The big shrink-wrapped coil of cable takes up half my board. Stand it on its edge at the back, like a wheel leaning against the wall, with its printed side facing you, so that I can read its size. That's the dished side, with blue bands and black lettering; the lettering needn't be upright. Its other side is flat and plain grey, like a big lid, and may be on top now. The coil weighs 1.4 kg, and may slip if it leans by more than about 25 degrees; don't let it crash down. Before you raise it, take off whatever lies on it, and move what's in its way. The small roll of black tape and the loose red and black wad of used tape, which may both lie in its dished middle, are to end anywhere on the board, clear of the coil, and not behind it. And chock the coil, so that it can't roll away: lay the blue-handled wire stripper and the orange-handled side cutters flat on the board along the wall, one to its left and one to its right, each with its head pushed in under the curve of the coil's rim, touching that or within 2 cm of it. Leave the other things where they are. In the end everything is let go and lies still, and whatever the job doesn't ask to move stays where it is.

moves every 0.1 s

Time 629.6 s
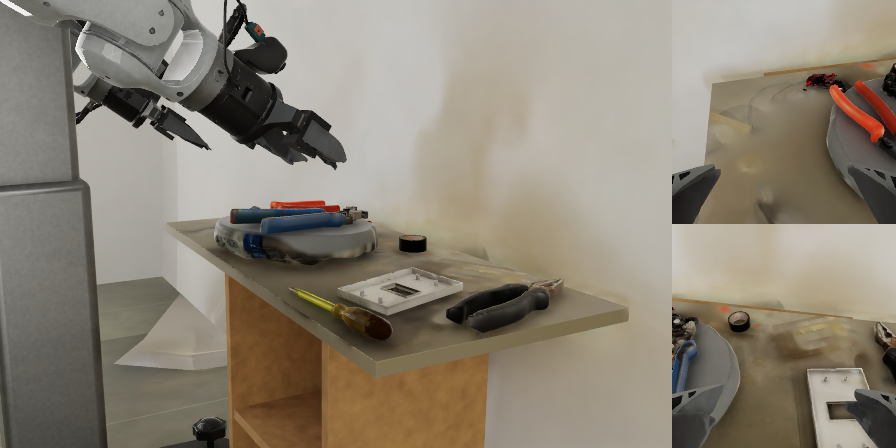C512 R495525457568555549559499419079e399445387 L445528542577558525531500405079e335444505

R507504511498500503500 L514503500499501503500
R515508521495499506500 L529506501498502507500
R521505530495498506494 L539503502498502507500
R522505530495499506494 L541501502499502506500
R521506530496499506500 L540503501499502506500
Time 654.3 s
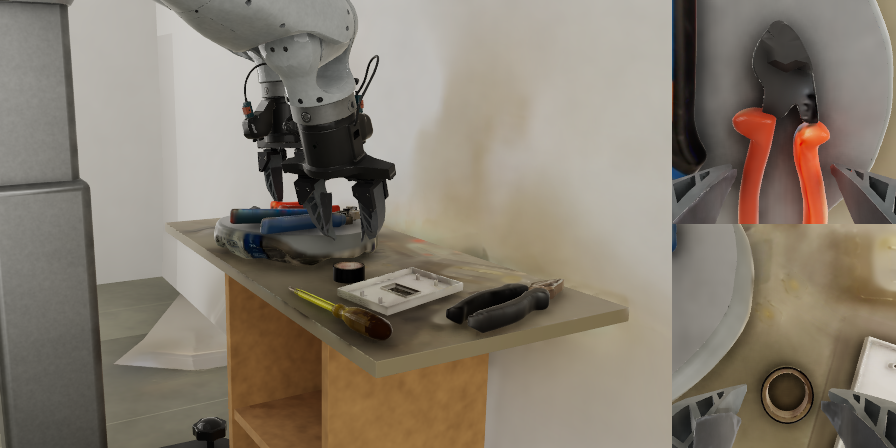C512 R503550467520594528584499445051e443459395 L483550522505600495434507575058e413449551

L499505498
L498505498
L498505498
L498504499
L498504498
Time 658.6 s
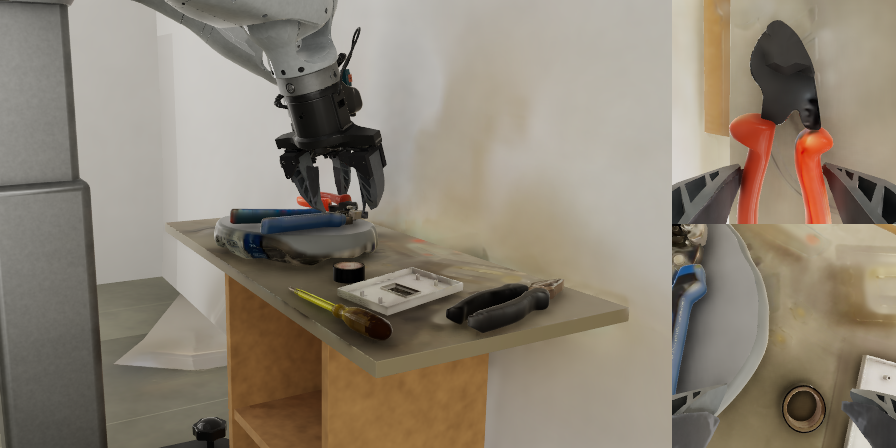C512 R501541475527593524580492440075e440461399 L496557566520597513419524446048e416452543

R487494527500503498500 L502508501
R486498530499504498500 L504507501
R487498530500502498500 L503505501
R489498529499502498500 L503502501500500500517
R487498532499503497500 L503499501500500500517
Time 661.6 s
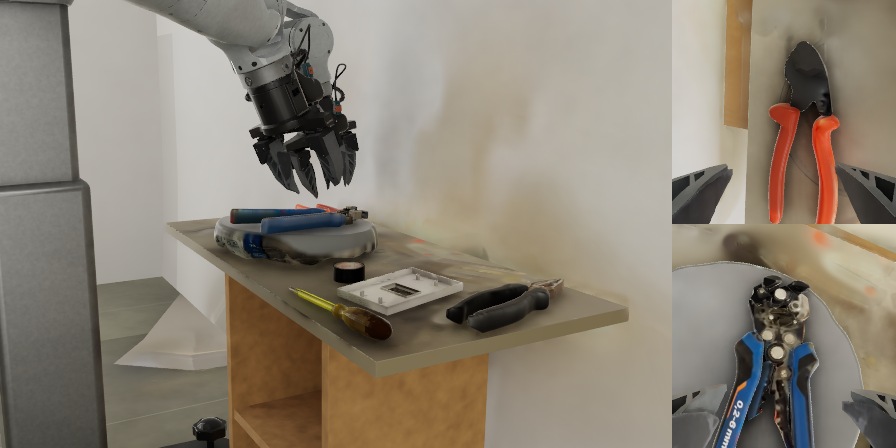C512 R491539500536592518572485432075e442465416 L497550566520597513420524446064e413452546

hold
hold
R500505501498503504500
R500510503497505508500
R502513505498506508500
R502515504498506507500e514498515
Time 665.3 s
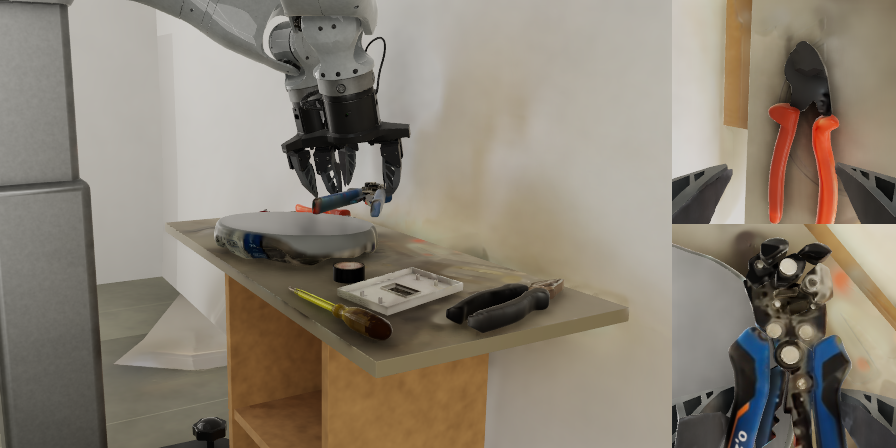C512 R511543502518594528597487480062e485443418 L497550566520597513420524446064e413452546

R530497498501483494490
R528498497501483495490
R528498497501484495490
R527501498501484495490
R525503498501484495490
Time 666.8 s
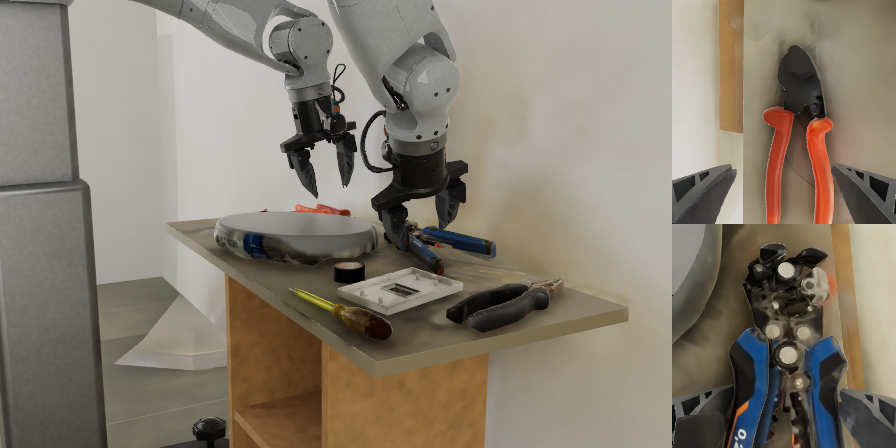C512 R532558501512589543587469538069e486441436 L496550565520597511417523449056e412452546

R501500499500500500513 L497499485499514501473
L496499482498516501479
R500491499 L496499481498516501471
R500481499 L496499481498516501480
R494474494497495500485 L496500480498517501484
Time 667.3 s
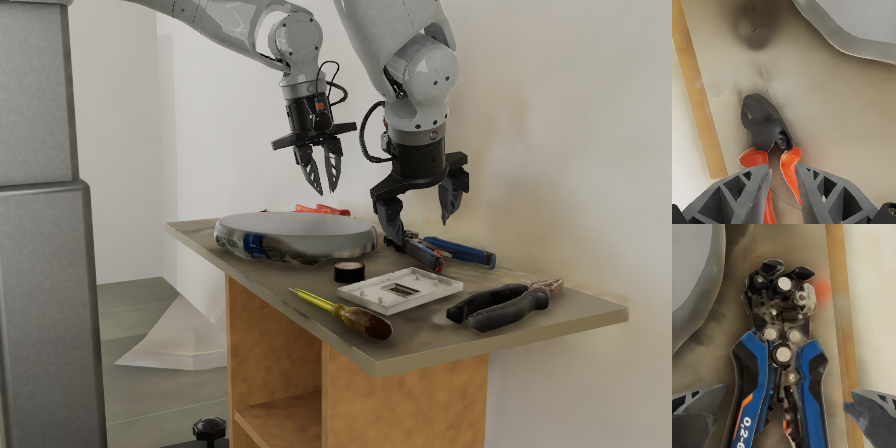C512 R531554500512590542587470540073e489438431 L494549555520598502405520475012e409452549

R485473488495491500485 L495500481498517501492
R478484482493488500469 L496499482498516500492
R474495479492487500476 L497499483498515500500
R481500485494491500487e502496488 L497500488499510500500
R485500487495492500475e501498491 L498499491500509500500
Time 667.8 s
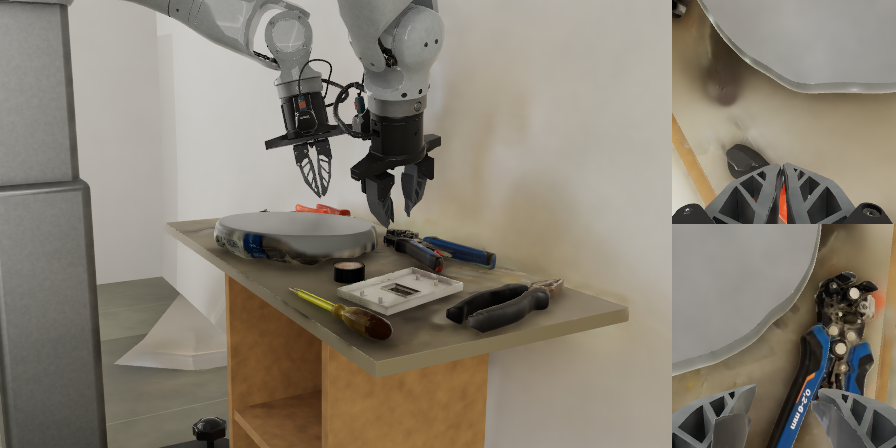C512 R521549492505594533577476558034e494431421 L492549547519598494402519499000e408452550

R484500487495493500476 L498499490499509500500
R484500486495493500487 L499499490499508499500
R488500489496494500500 L500498493499507499500
R494500493497496500500 L500499496499504500500
R495500494497497500484 L500500497500503500500
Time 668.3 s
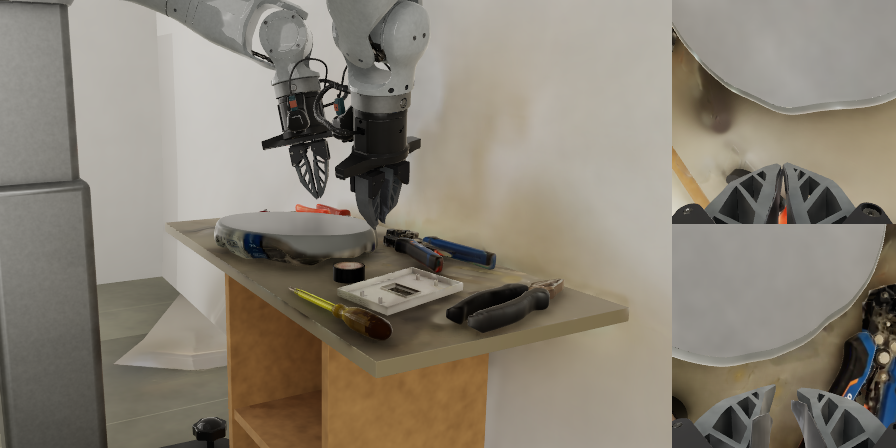C512 R515549487502596526571480567010e495430418 L491549543518598491402519510000e407451551

R495500494497497500484 L501499496500504499500
R494500494498497500500 L501499496499504499500
R496500495498497500500 L501499497
R496500495 L500499498500502500500
R496499496499498500500 L500499497500503500500
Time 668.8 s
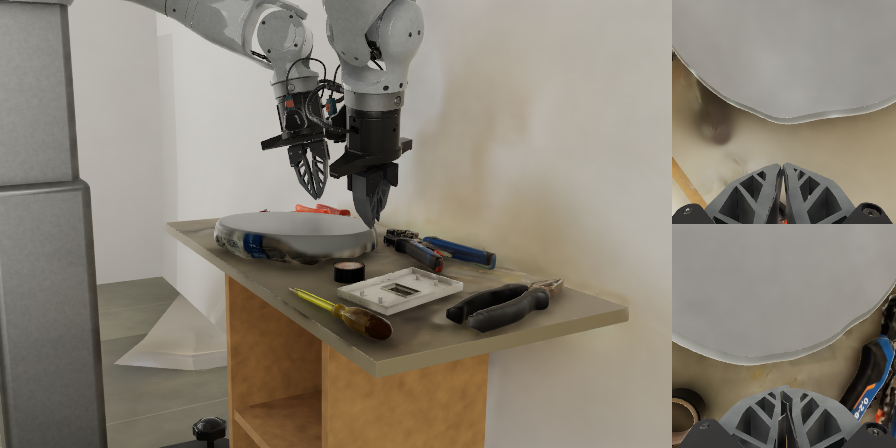C512 R512549485500597523568483571000e495429418 L491549541518598489403520515000e407451551

R496500495498497500500 L501499497500503500500
R497500495 L502499499
R498500498 L502498499
L502499499
L502499499
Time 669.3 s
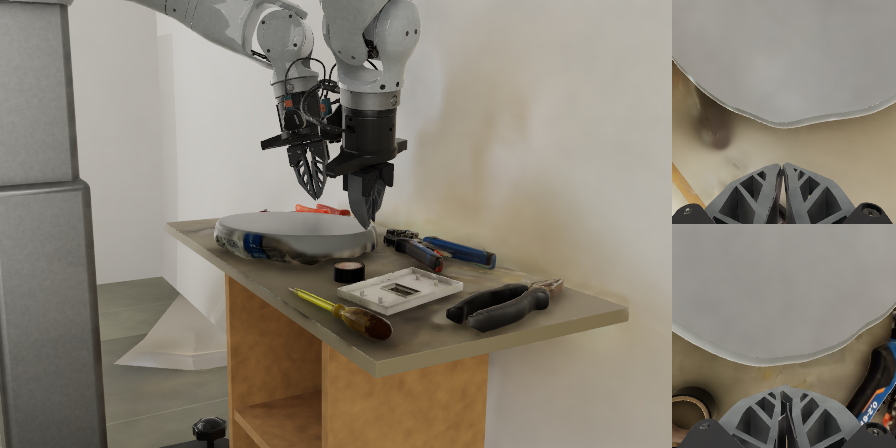C512 R510549484500598522567484573000e496428418 L491549541518598489403519517000e407451551

hold
L502499500
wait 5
R501507500 L500507499
R501515499 L500515498
R498523500 L498522496
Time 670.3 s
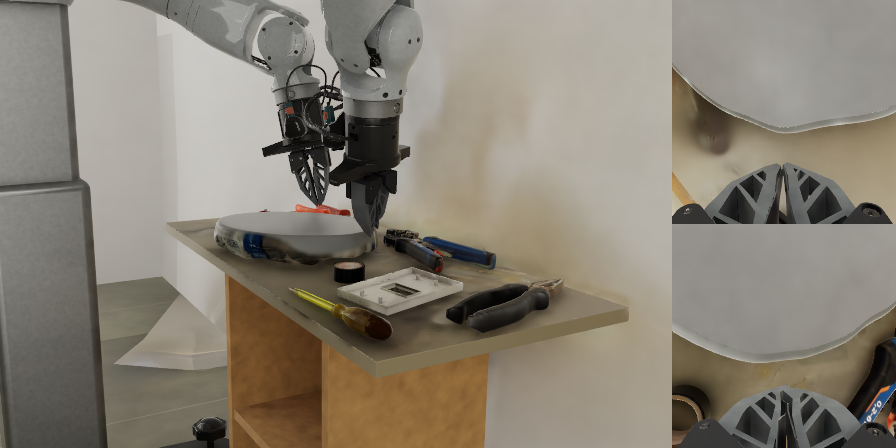C512 R512552484500598522567483573000e495430419 L492553540518598489404520517000e409452549

R496527500 L497525495
R492519503 L495517492
R488510506 L493509490
R484503507 L489504494
R482501505 L485502497
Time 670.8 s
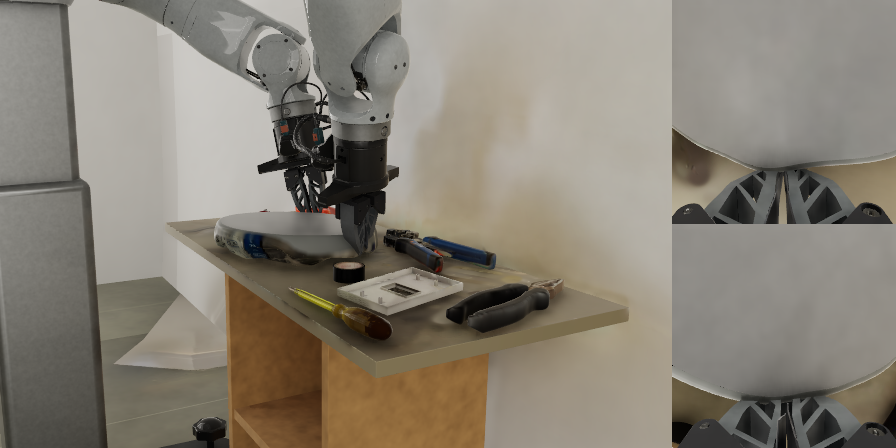C512 R508558485501598522567483573000e492435424 L490558537518598488404520517000e409454546

R476501506 L476502504
R469502507 L471502504
R463502509 L470501504
R464501508 L473500502
R471501507 L479501500
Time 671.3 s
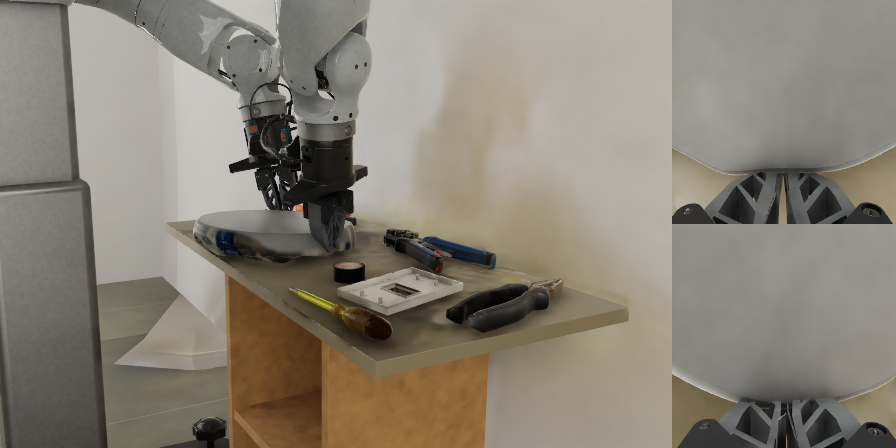C512 R497559487502598521567483572000e491436423 L477558540518598489403520517000e397454552

R476501507 L483501499
R481500506 L487500498
R481500507 L488501498
R486500506 L493501498
R489500505 L496501497
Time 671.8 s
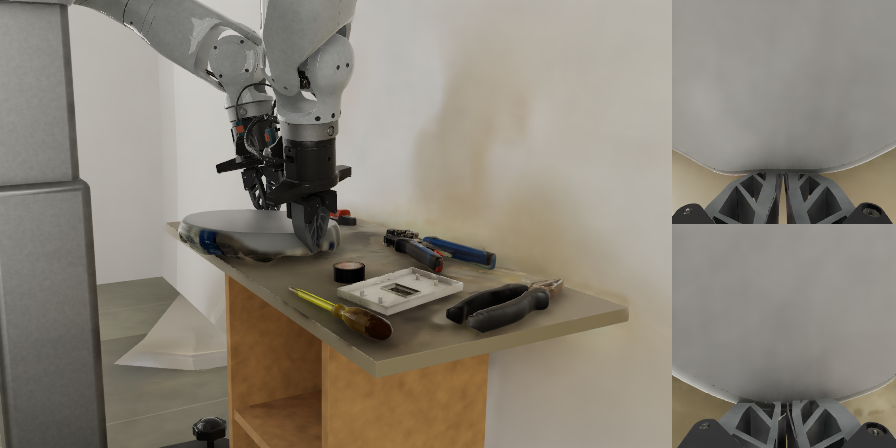C512 R492559488502598521567484572000e491436422 L472558540518598489403520517000e392453554

R496497500e499501494 L500497503
R502493496 L501494510
R504474496 L502474512
R506456497 L502456511
R507453492506500497500 L500453502500500495540
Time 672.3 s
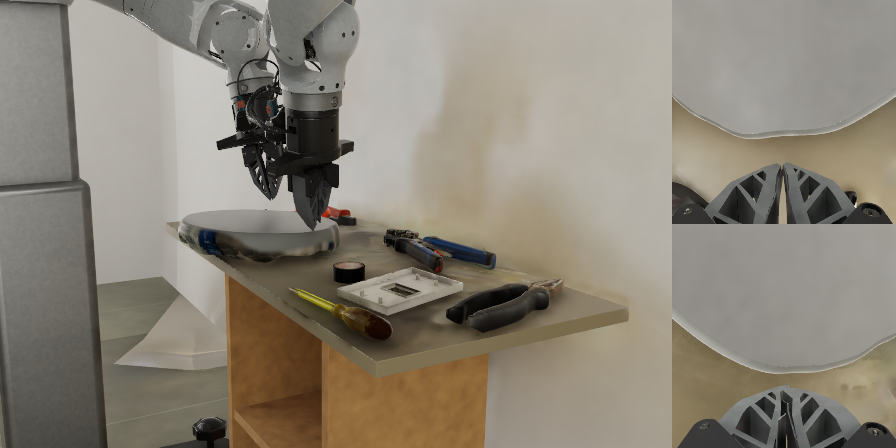C512 R493547486501597523566482573000e493431414 L473547543519598489404520517006e388450558

R507459482511500495500 L495457495500499492540
R506475471512501494500 L480478485499498490540
R506485469513501494500 L474493477499498487540
R501494474509501497500e486494463 L473502481499499492534
R501495473509501497500e483494465 L474501481499498491518
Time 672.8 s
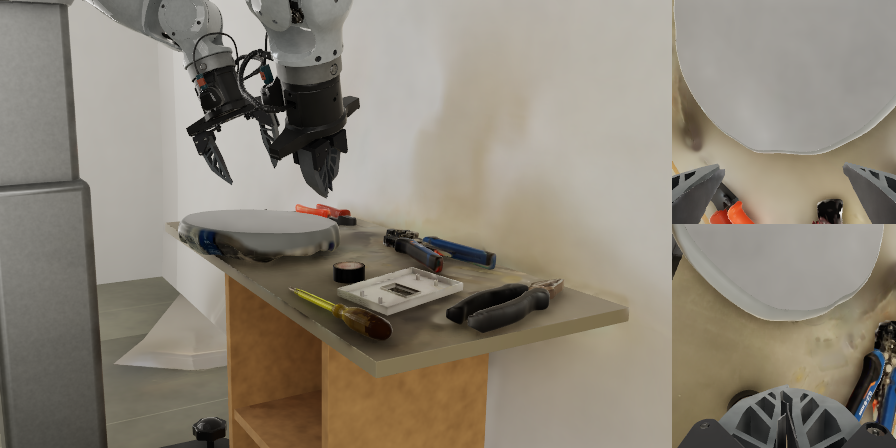C512 R497536474511590543563460566000e490422391 L465538536538592489409539514076e370444562

R504490474513501495500 L474499482500497486505
R503495473508502496500 L473503482499498492500
R501495474508502496500 L473503481499498492500
R502491473513501495500 L474500479500497487500
R502496472508501497500 L471504482499498492500
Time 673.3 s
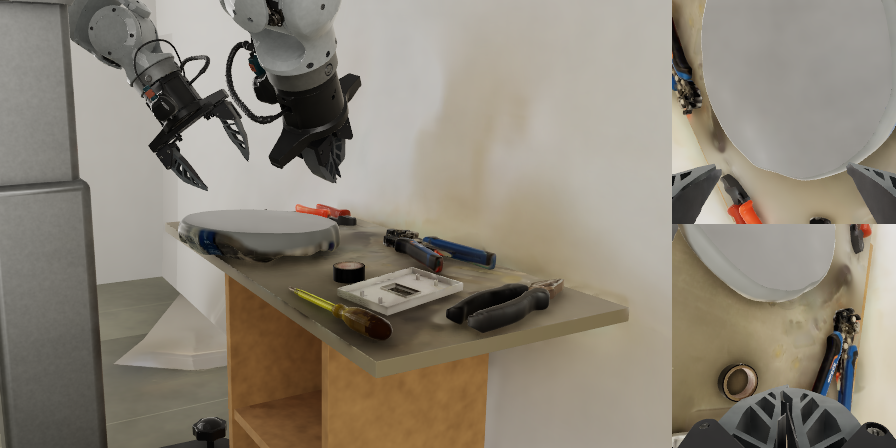C512 R499530464519577561560442555000e483417378 L456537528558581491419558510078e357440560

R502499474505501497500 L472505481499499491500
R503494479509501496500 L473504481500498486500
R501499481505501498500 L472509483499498493500
R500503489 L475515485499498493500
L479516485499497486500
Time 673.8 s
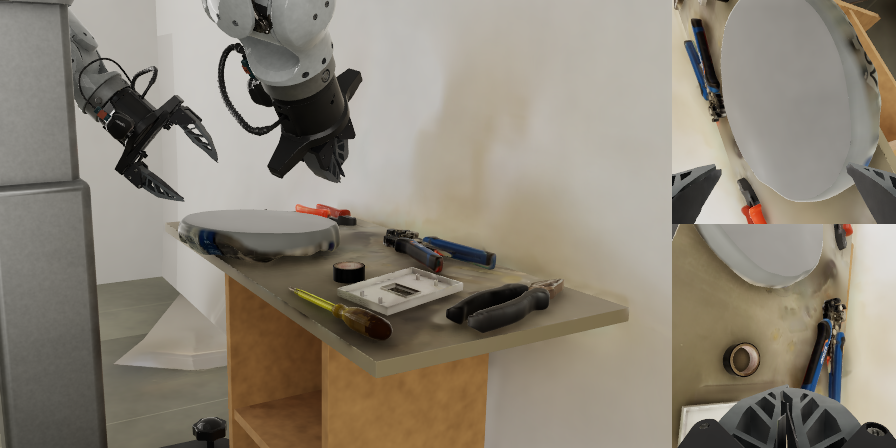C512 R501529455523570567558434549000e480414374 L447538520574567492434574507078e349440554

L477518487499498493500
L481519491500499495500
L489516494500498491500
L485521492499498494500
L487518493499499495500
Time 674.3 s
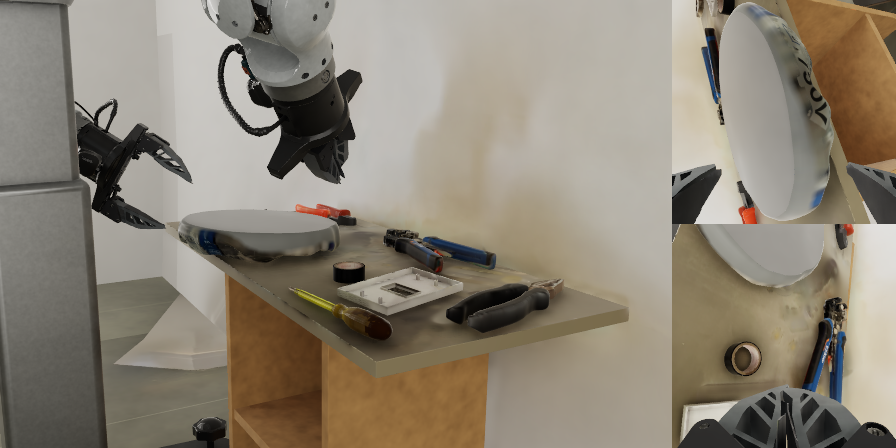C512 R501529455523571567558435549000e480414374 L439547514585552494448585503078e347447543

L492510497
L493509498500500499500
L495507497500499497500
L495508497500499497500
L496507497500500498500
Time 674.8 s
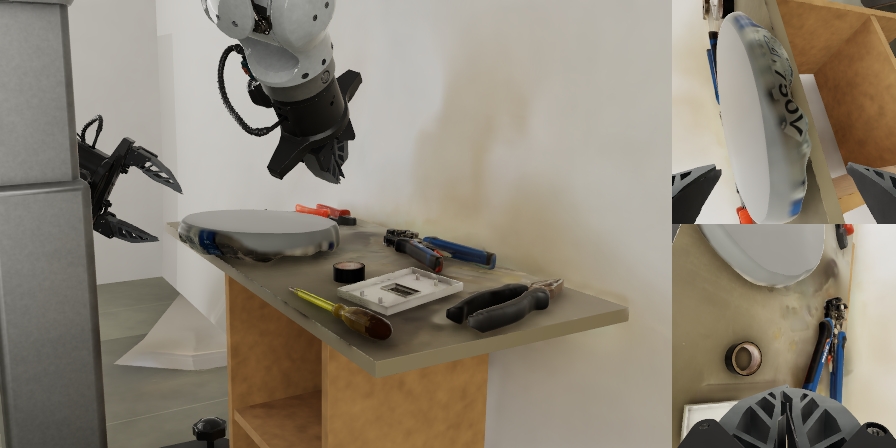C512 R501529455523571567558435549000e480414374 L436551512588548494452588503078e348450538

L496506499500500498500
L497505499500500498500
L497506499500499498500
L497505498
L498504499
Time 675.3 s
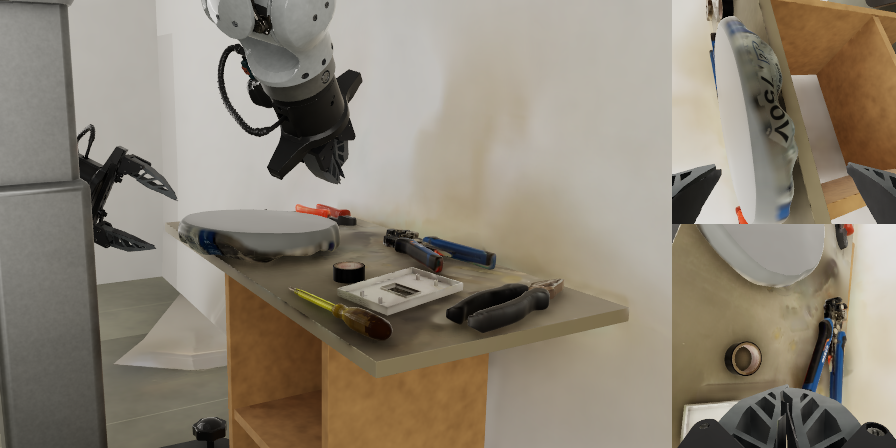C512 R501529455523571567558435549000e480414374 L435554511589545495455589502078e350452535

hold
hold
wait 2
R501504512496497500500
R502509523492493500500
R504508535491491500500
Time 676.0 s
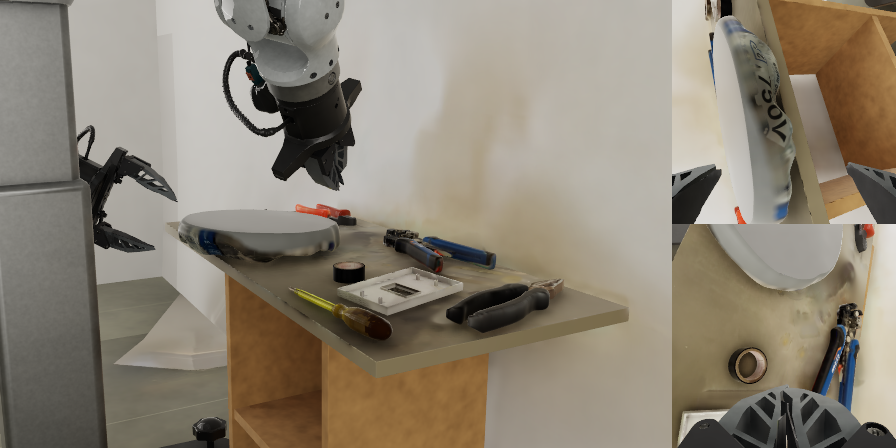C512 R500533460519577562555440558000e482416377 L435554511589545495455589502078e350452535

R506509536490491499500
R505506532493492499500
R505507531493492500500
R505510532490491500500
R505506531492492499500
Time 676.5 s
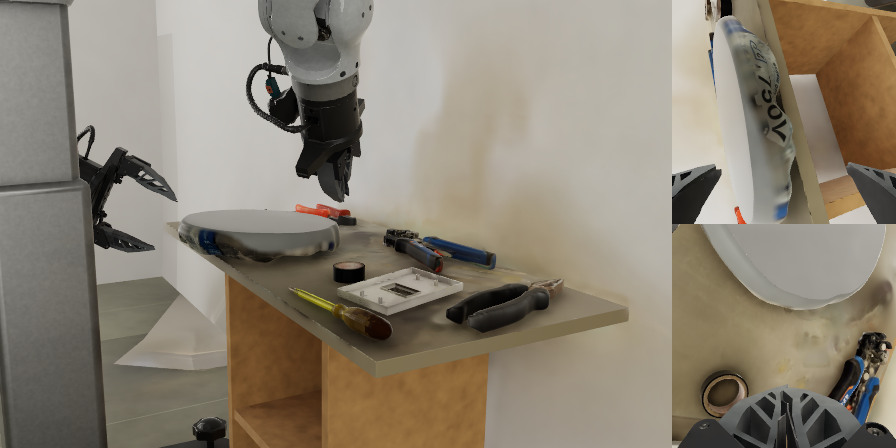C512 R502538474510586549545452575000e490422391 L435554511589545495455589502078e350452535

R505506532492492499500
R505510533490491499500
R504507531493492499500e507512533
R504508529492492500500e505512535
R503511531489492500500
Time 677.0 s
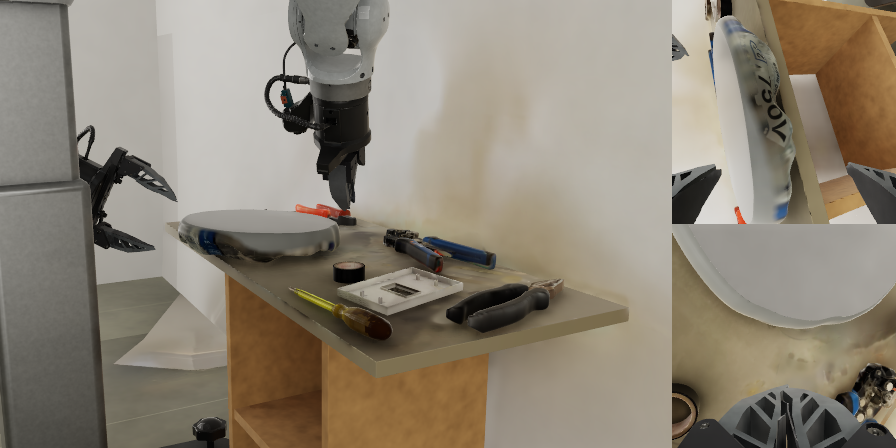C512 R504543488504594534533466588000e494428409 L435554511589545495455589502078e350452535

R503507531492493499500
R504507532493492500500
R505511531490491500500
R504508529491493499500
R502516522493494499500
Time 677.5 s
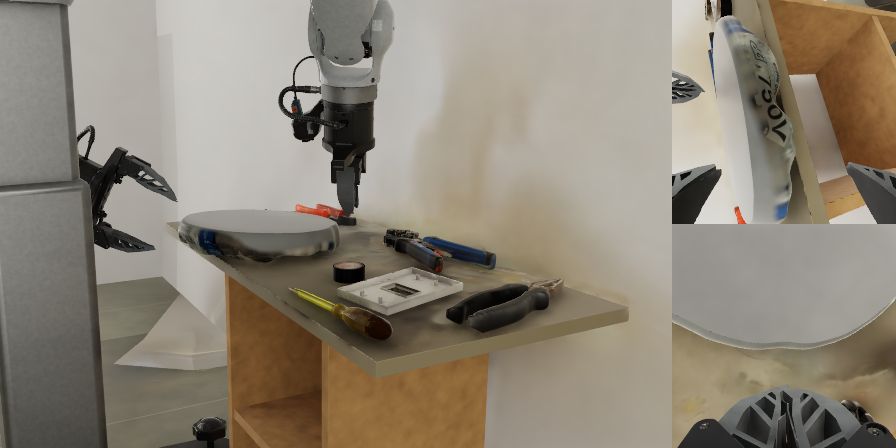C512 R505548503500598520520480596000e493432432 L435554511589545495455589502078e350452535

R501525517494495500500
R499520510496497500500
R494517503
R491518500
R491513500
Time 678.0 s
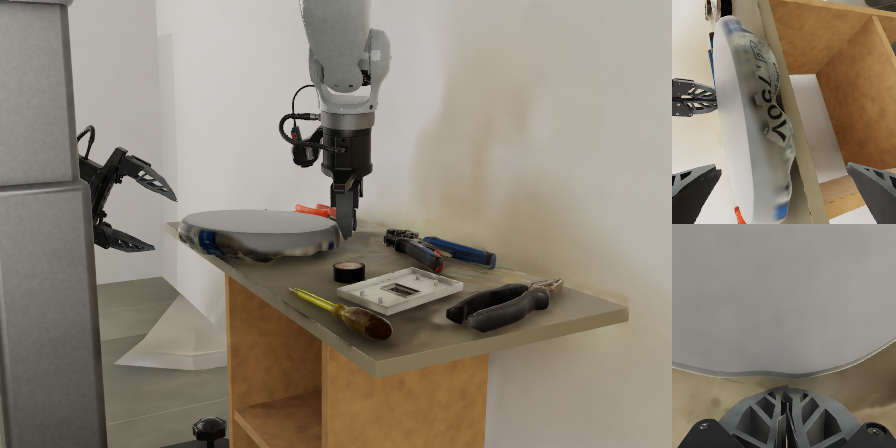C512 R504558506500599516517484597000e487438443 L435554511589545495455589502078e350452535

R490505500
R488501501
R489501501
R491501500
R490501500
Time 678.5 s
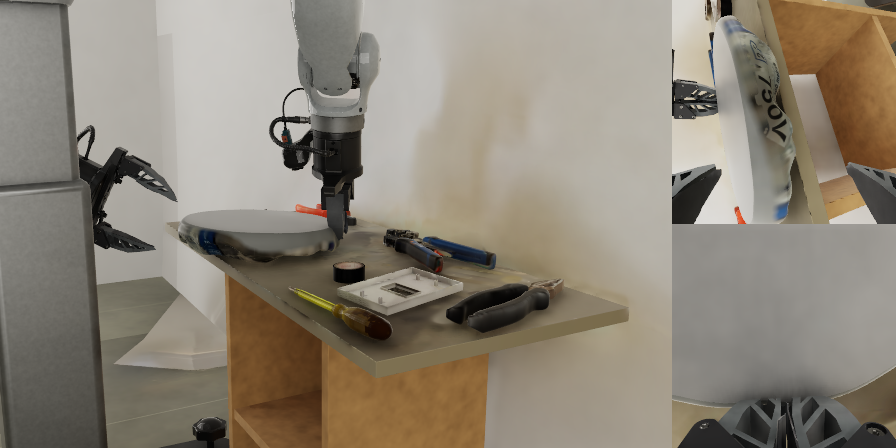C512 R501558507501599516517484597000e486438443 L435554511589545495455589502078e350452535

R488501500
R487502500
R487502500
R487502500
R486502500
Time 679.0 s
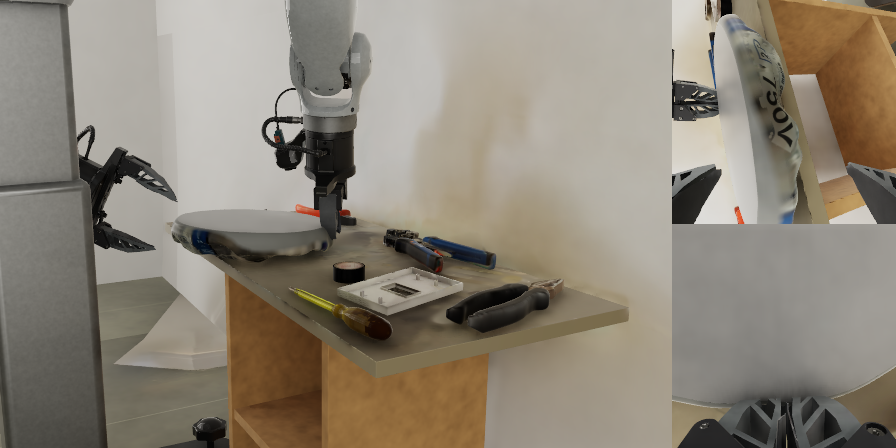C512 R498558507501599516517484597000e486438442 L435554511589545495455589502078e350452535

R488501500
R491501499
R493501499
R494501499
R494501499
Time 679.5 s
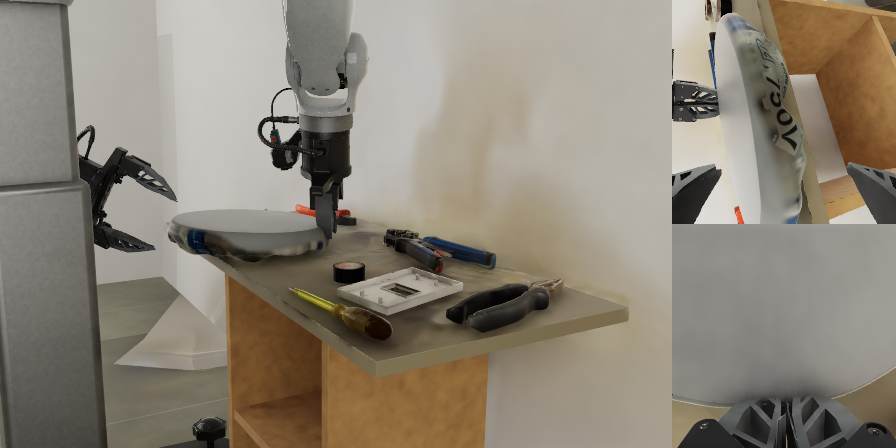C512 R497558507500599516517484597000e486439442 L435554511589545495455589502078e350452535

R494501499
R495501500
R497501500
R498501500
R498501500
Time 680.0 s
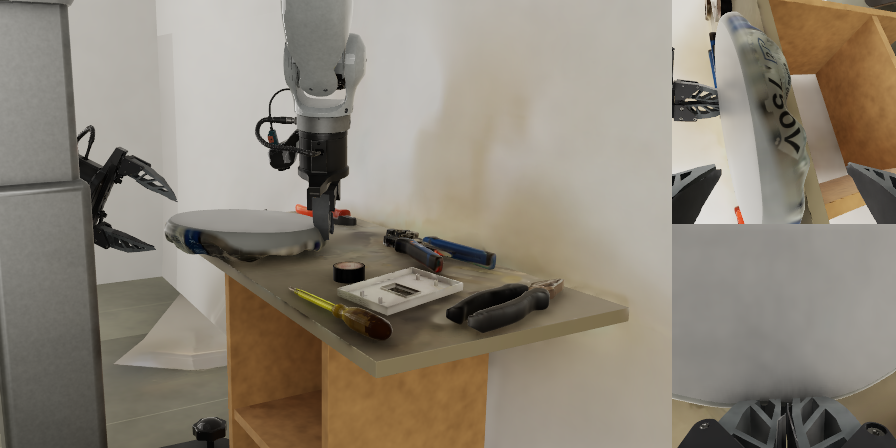C512 R496559507500599516516485597000e486438442 L435554511589545495455589502078e350453534

hold
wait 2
R507496500 L507500499500499499500
R514492499 L514500498500497499500
R516478499 L518500499500496499500
R515466499 L516502501
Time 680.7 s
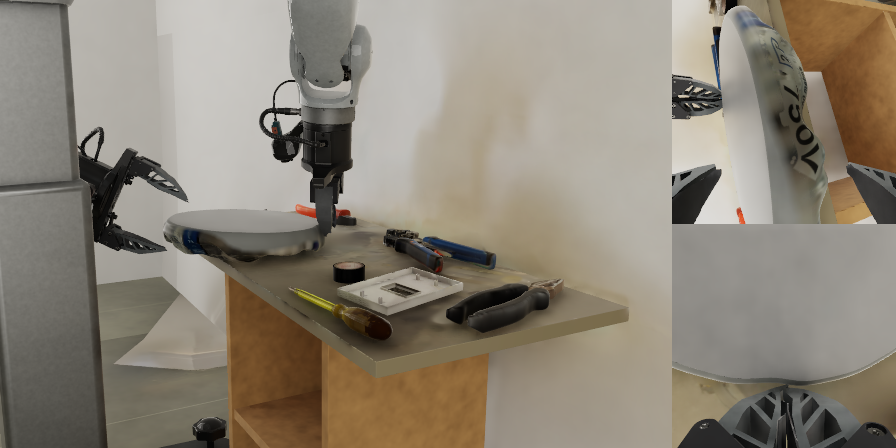C512 R497554506498599515516486598000e489436439 L440554510590544498456590500078e352455532

R512460502 L515503501501498500500
R511466490506504498500 L514504501
R510473478510507498500 L513505500
R508481472508507498500 L510505502
R507485473510507498500 L509505501
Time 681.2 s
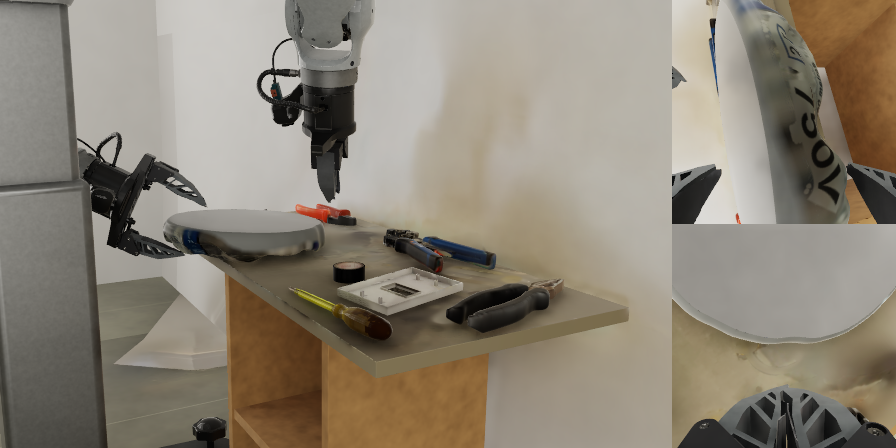C512 R498541498501596526523474594000e496428421 L446556511590544500456590500078e356457530

R507487470512508498500 L508504500
R507492468509508498500 L507504500
R505492469509508499500e489496453 L503502500500500501460
R505490466511509499500e485494450 L500501500500500501460
R505492467510509499500 L499500500500500500460
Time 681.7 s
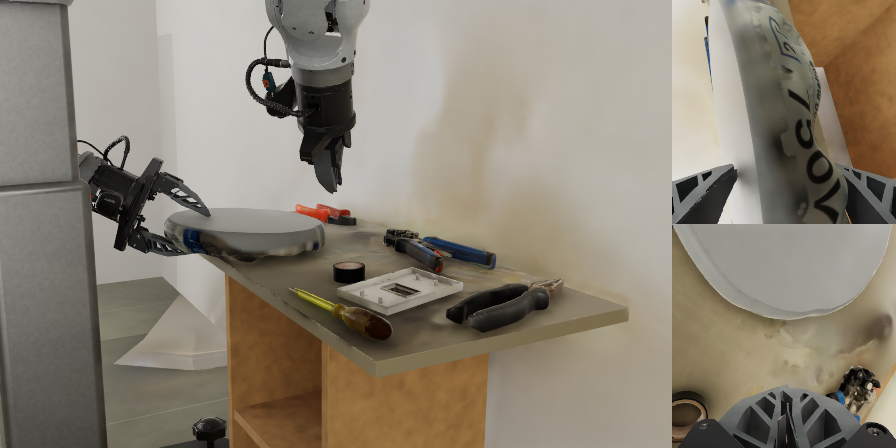C512 R499536483507589544535456583000e492425397 L448557511590544500456590500056e358458530

R505492467509508498500 L500499500500500500460
R505490466511508498500 L500499500500500500460
R505493467509508498500 L500500500500500500460
R505494468508508498500
R504493471508507499500
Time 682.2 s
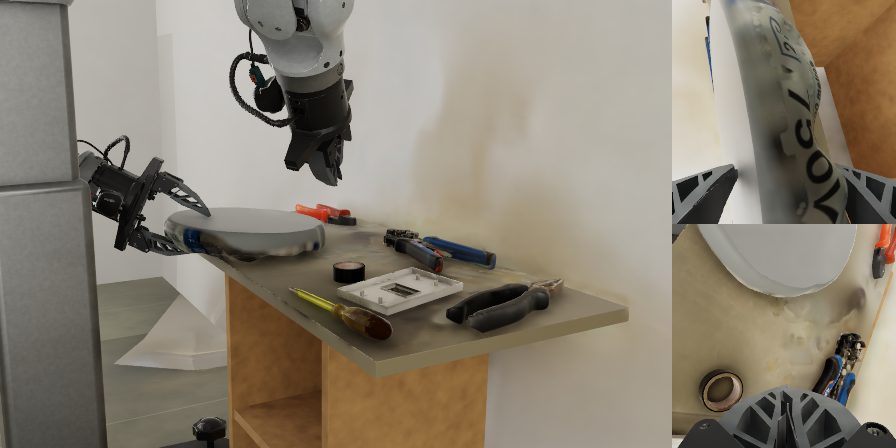C512 R499532469515579559544441568000e485420381 L448557511590544500456590500056e358458530

R504495472506506499500
R504496478505505498500
R503498486502503499500
R503498488502502499500
R505496489503502498500
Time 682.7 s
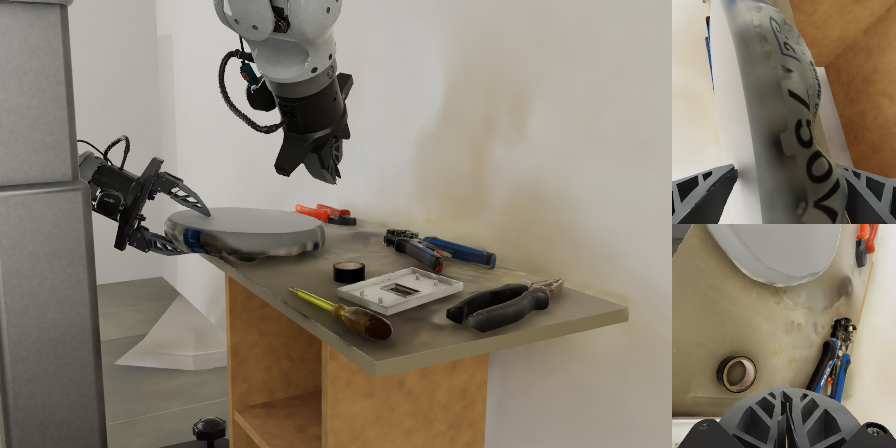C512 R499530461519574564548436560000e481417376 L448557511590544500456590500056e358458530

R505498487502503499500
R506498489502502499500
R506498490501502498500
R506499490501502498500
R504498492
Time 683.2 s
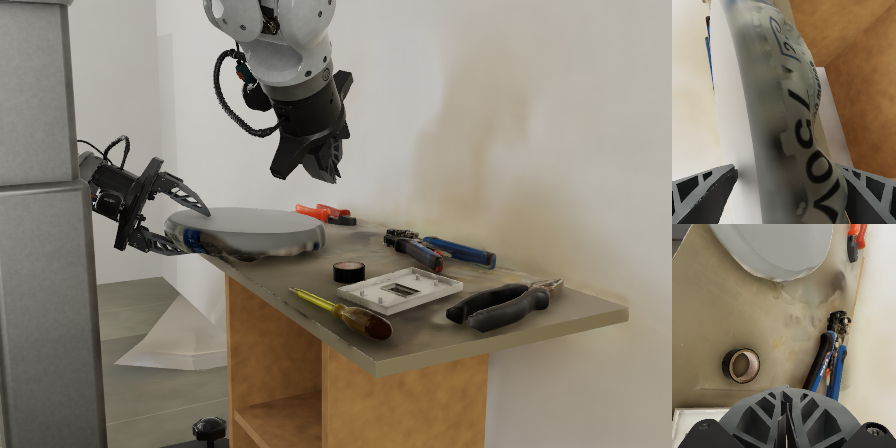C512 R499530458521572566549433556000e479416374 L448557511590544500456590500056e358458530

R505498491501502499500
R505498493
R505500495
R506499497
R506499497
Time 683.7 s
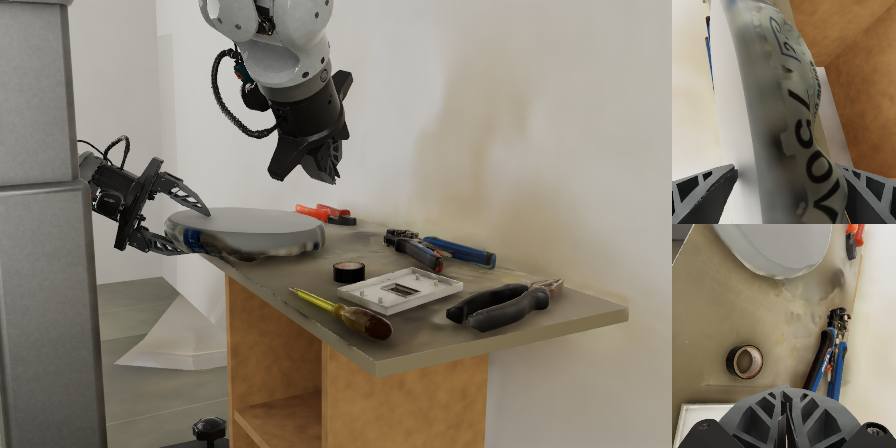C512 R499530456522571567551433554000e479415373 L448557511590544500456590500056e358458530

R505499498
R506499498
R505499498
R504499499
R502499500
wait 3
L500491500
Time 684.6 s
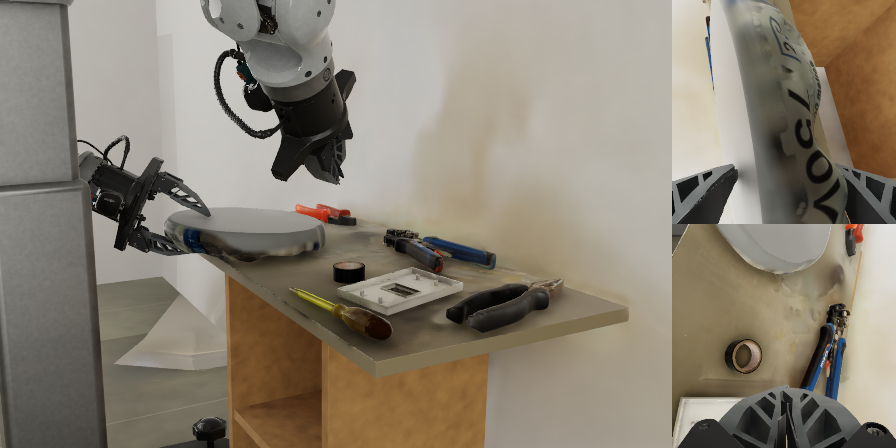C512 R500529455523571567550433555000e479415373 L448557511590545500455590500055e357458530

L501482500
L503469501
L506463502500501499460
L513459505500500500460
L518459508500499502460
